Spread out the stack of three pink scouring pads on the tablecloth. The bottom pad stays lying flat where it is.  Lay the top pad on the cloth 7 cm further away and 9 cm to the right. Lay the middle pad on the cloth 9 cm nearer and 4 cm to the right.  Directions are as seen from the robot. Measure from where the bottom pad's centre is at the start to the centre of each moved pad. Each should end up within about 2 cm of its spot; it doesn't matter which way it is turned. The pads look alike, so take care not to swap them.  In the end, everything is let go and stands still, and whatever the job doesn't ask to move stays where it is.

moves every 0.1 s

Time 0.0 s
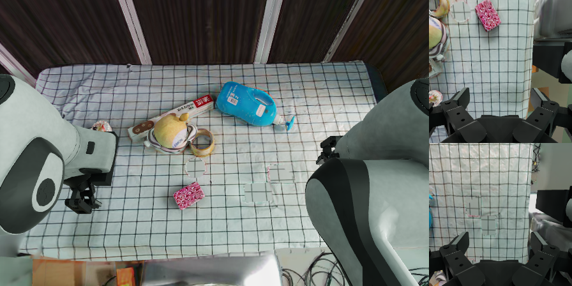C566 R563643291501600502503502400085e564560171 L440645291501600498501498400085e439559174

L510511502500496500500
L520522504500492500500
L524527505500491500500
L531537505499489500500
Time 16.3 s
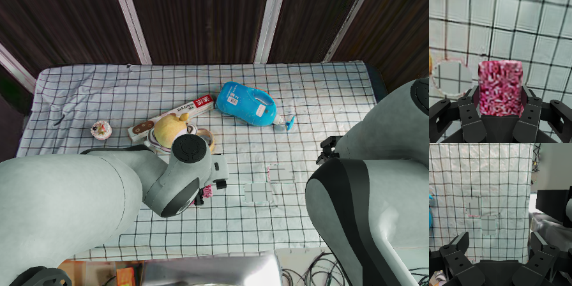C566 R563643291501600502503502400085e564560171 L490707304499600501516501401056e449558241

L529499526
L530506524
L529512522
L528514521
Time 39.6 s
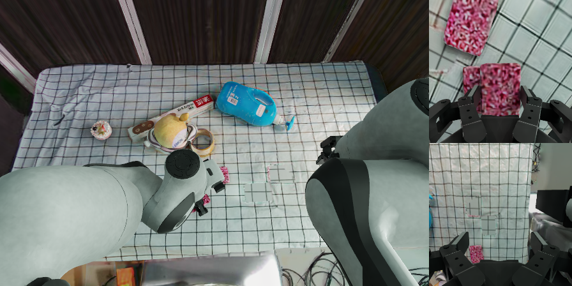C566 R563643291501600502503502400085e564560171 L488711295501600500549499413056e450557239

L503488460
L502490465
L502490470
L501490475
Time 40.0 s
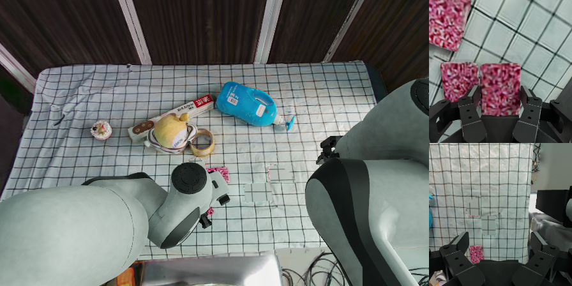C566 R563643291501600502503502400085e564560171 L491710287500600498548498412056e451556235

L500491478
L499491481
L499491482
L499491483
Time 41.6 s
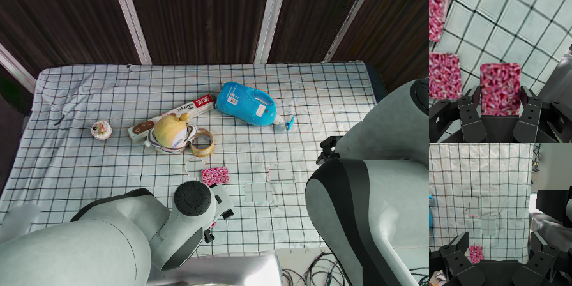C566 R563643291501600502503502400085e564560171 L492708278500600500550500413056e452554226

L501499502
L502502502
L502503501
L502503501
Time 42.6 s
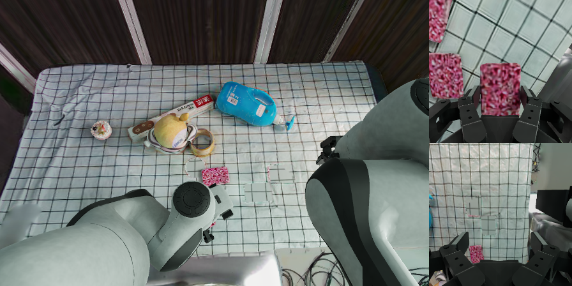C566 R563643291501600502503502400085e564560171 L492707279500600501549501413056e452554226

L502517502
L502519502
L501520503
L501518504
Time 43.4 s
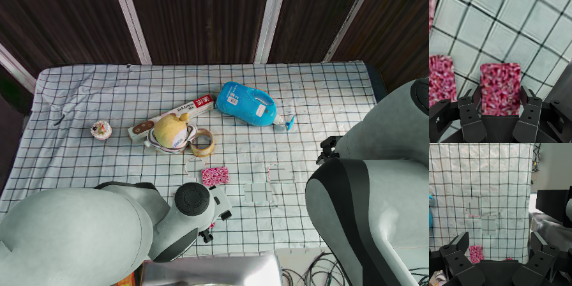C566 R563643291501600502503502400085e564560171 L492716279500600499548499412056e453557238

L504506502
L503505502
L503504502
L503504502
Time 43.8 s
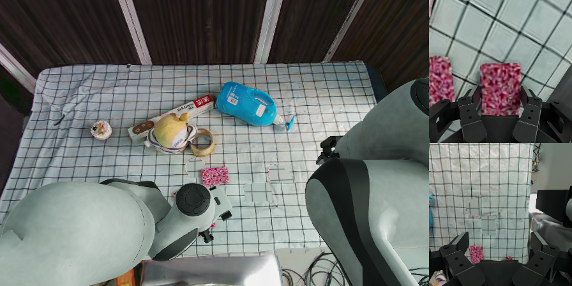C566 R563643291501600502503502400085e564560171 L492717279500600499548499412056e454558240

L503504502
L503503502
L503502502
L503501501
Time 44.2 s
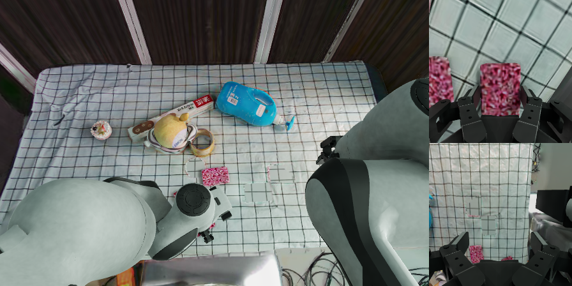C566 R563643291501600502503502400085e564560171 L492718279500600499548499412056e454559241

L503501501
L502501501
hold
hold
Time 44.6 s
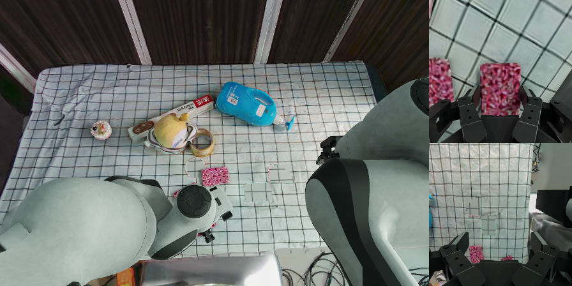C566 R563643291501600502503502400085e564560171 L493718279500600500549500413056e454559241

hold
hold
hold
hold
L500499500500501500518
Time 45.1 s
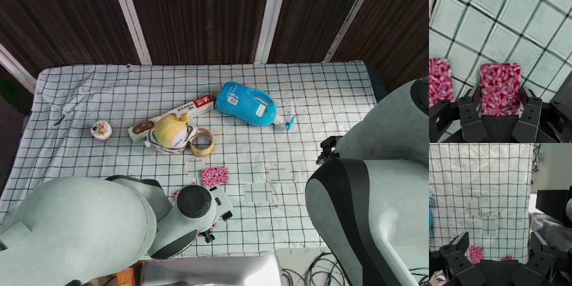C566 R563643291501600502503502400085e564560171 L493718279500600500549500413056e454559241

L500499500500501500518
L500499500500501500518
L500499500500501500511
hold
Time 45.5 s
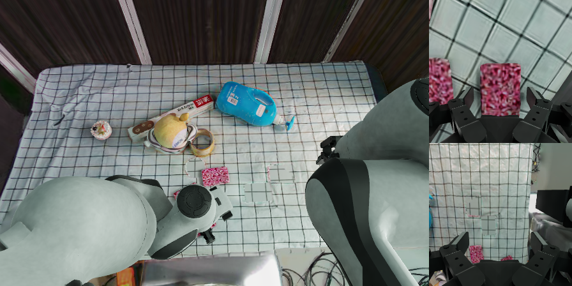C566 R563643291501600502503502400085e564560171 L493718279500600500549500413074e454559241

hold
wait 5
L499484500
L498468500
L493446502
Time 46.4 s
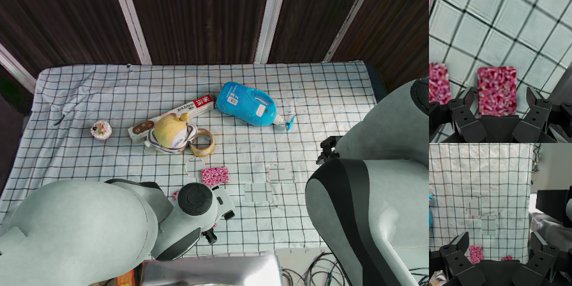C566 R563643291501600502503502400085e564560171 L495716279502600498548497413074e453558237

L485428503
L467420506504499503505
L468437503505499503505
L458442502505499502505
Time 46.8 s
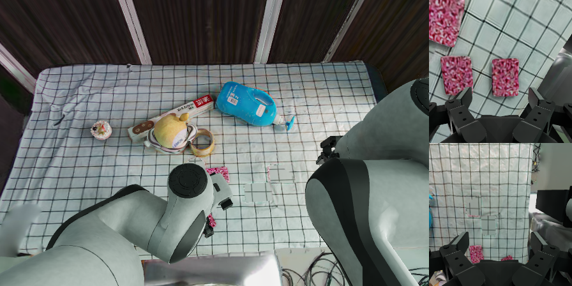C566 R563643291501600502503502400085e564560171 L491697283501600498548498412079e450552214

L447452501503498501505
L437456502501498500505
L431456505501498499506
L430456506
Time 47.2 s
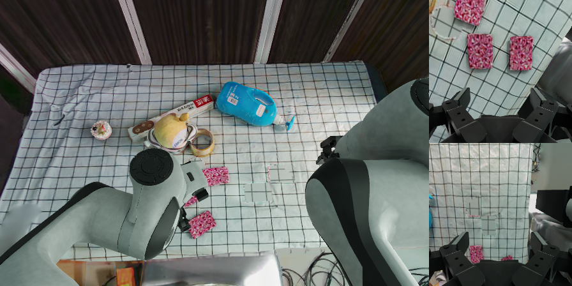C566 R563643291501600502503502400085e564560171 L477686285500600499548499412084e446552198

L429455506
L430456506
L434458504
L440460504
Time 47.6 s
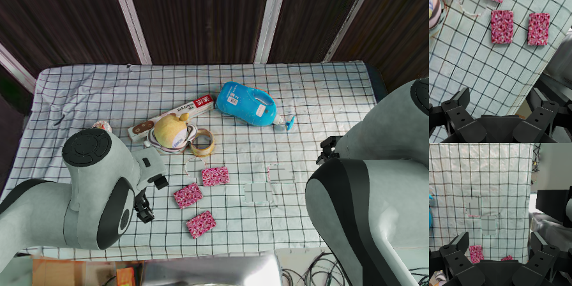C566 R563643291501600502503502400085e564560171 L454673289500600500549500413085e444555185

L461471501
L480482499
L494491496
L500496494
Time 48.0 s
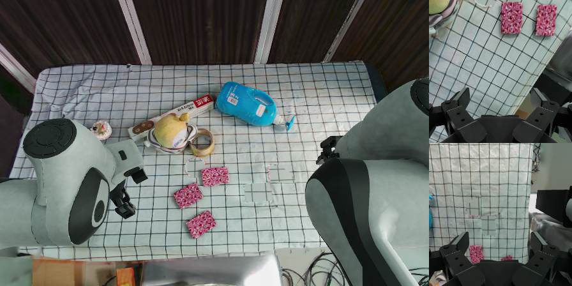C566 R563643291501600502503502400085e564560171 L447668291500600501549500413085e444556181

L500497493
L500497494
L500497495
L500496496
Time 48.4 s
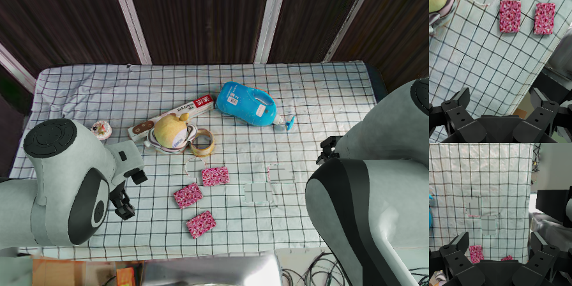C566 R563643291501600502503502400085e564560171 L446668290500600500549500413085e444556181

L501497497
L501498498
hold
L500502498
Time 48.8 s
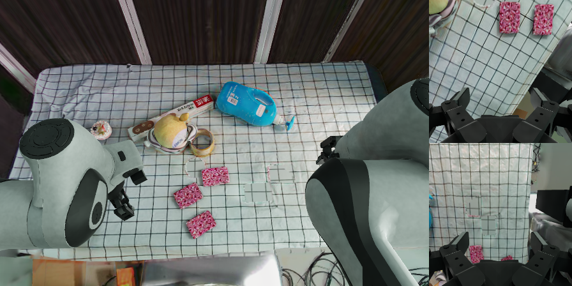C566 R563643291501600502503502400085e564560171 L447666290500600500549500413085e444557179

L500503498
L499503498
L500503499
hold
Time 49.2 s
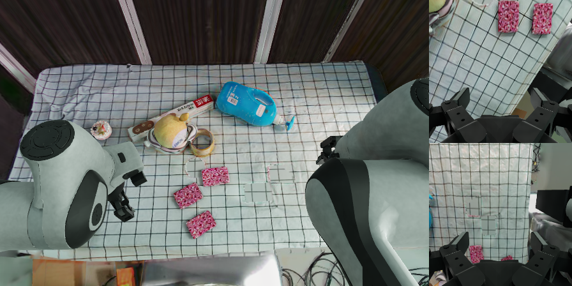C566 R563643291501600502503502400085e564560171 L447667289501600500549500413085e444557179

hold
hold
L500500502
L500500502
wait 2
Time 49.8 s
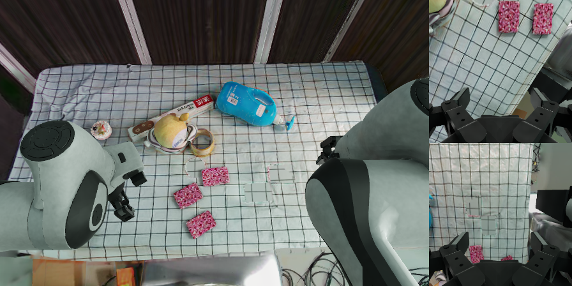C566 R563643291501600502503502400085e564560171 L447667289501600500549500413085e444557179

hold
hold
hold
hold
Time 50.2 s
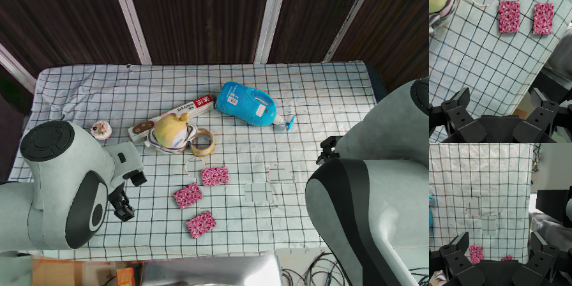C566 R563643291501600502503502400085e564560171 L447667289501600500549500413085e444557179

hold
hold
hold
hold
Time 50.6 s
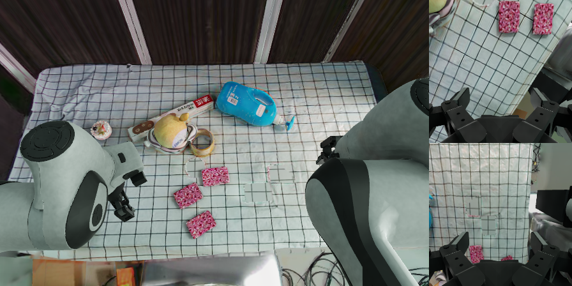C566 R563643291501600502503502400085e564560171 L447667289501600500549500413085e444557179

done
